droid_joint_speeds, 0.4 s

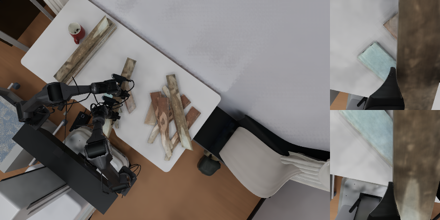R joints 51 125 -71 -3 40 38, 233 -16 103, 0 -2 -100, 28 -96 2, 62. L joints -37 140 -103 2 58 -57, 360 22 104, -2 1 -100, 30 -95 -2, 61. Camera 356 -325 1443, 7 5 -100, 59 -81 0

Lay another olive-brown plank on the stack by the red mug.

[0.00, 0.00, 0.00, 0.00, 0.00, -0.02, 0.00, 0.00, 0.00, 0.00, 0.00, 0.00, 0.00, 0.79]
